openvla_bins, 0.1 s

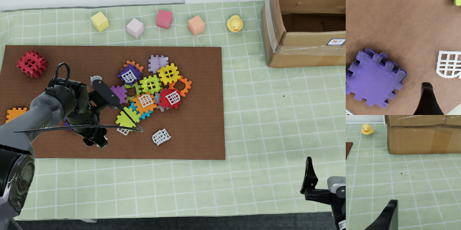R 333 102 805, 6 -73 68, 100 2 -6, 100. L -198 43 955, 0 37 93, 67 69 -28, 42. Camera 971, 0 -34 -94

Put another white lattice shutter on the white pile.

128 128 128 128 128 128 255 130 129 128 128 129 130 109
